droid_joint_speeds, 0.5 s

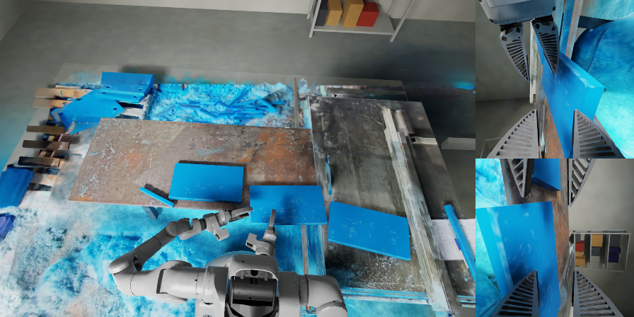R joints -81 -15 -50 -115 -93 -63 3, 399 -120 89, 94 -20 -29, 28 -6 96, 53. L joints 51 61 40 -104 56 -26 13, 412 6 84, 41 -87 -28, -12 25 -96, 53. Camera -118 47 1459, 53 2 -85, 6 -100 1

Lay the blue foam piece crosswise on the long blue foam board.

[-0.20, 0.29, 0.11, 0.45, 0.37, 0.16, -0.92, 0.55, -0.07, -0.15, 0.13, 0.45, 0.35, -0.19, 0.53, 0.56]
